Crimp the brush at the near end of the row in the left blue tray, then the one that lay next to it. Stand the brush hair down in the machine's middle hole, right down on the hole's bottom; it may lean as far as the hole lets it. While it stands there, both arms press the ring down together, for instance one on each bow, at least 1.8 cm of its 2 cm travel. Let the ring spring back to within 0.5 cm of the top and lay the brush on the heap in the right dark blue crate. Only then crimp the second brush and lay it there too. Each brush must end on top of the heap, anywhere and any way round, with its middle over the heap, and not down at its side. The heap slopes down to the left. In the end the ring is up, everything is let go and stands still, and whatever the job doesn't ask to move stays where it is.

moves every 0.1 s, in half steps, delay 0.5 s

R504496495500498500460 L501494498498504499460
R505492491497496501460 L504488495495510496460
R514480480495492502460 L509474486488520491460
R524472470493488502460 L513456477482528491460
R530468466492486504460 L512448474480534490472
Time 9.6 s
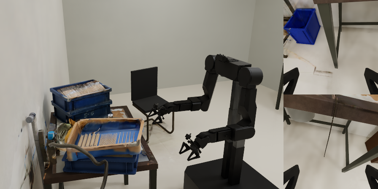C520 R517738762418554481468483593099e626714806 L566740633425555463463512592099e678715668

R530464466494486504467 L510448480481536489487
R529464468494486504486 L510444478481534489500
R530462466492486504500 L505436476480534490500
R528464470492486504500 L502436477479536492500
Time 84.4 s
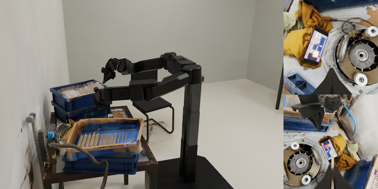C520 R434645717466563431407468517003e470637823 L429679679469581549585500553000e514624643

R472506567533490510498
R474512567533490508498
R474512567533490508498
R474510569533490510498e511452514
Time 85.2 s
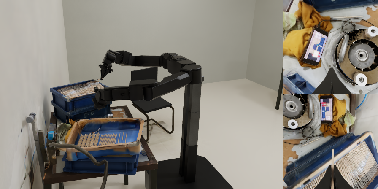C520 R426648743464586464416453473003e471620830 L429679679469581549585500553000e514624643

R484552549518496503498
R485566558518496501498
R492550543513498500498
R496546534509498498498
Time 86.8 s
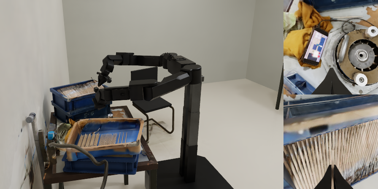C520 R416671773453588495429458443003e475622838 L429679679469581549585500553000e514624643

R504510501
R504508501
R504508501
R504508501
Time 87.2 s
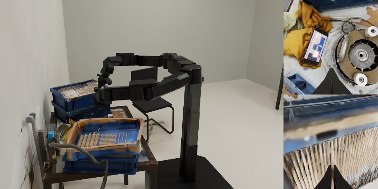C520 R416674773453588494429459443003e475623838 L429679679469581549585500553000e514624643

R504508501
R504506501
R502506501
R502506501
R502506501
R502504501
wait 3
R501500498500500500516
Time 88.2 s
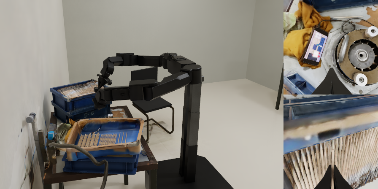C520 R416675773453588495430459442003e475623838 L429679679469581549585500553000e514624643

R500500500500500500516
R500500500500500500513
hold
hold
hold
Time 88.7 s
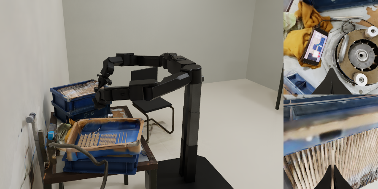C520 R417675774453588495430459442004e475623838 L429679679469581549585500553000e514624643

hold
R506488500
R512476501
R522444502500500500522
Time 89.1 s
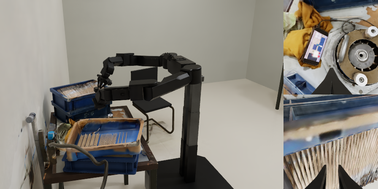C520 R416675774453588495430459442017e475623838 L429679679469581549585500553000e514624643

R527412502499500502522
R518400501498498506513
R514414502
R508448502
R502468501
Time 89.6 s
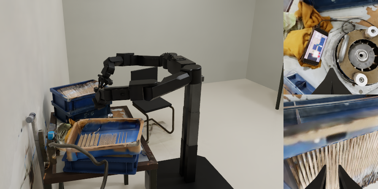C520 R419674774455589495428461442022e475622839 L429679679469581549585500553000e514624643

R502486499
R500490500
R501488498
R501488498
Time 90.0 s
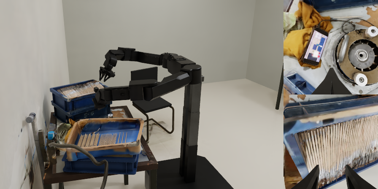C520 R423658774454589495429460442039e478613841 L429679679469581549585500553000e514624643

R501490498
R500488500
R500492500
R500494500
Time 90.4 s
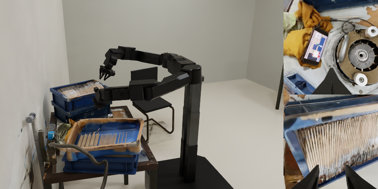C520 R424657774454589495429460442039e478611841 L429679679469581549585500553000e514624643

hold
hold
hold
hold
hold
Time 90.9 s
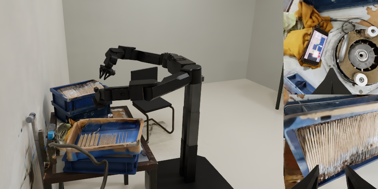C520 R424656774454589495429460442039e478611841 L429679679469581549585500553000e514624643

hold
hold
hold
hold
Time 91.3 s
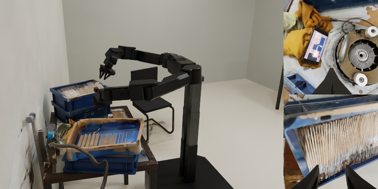C520 R424656774454589495429460442039e478610841 L429679679469581549585500553000e514624643

hold
hold
hold
hold
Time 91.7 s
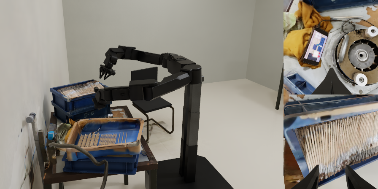C520 R424656774454589495429460442039e478610841 L429679679469581549585500553000e514624643

hold
hold
hold
hold
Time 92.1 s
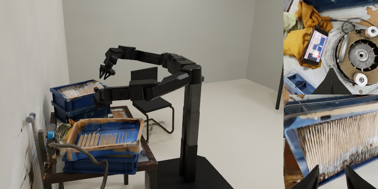C520 R424656774454589495429460442039e478610841 L429679679469581549585500553000e514624643

done
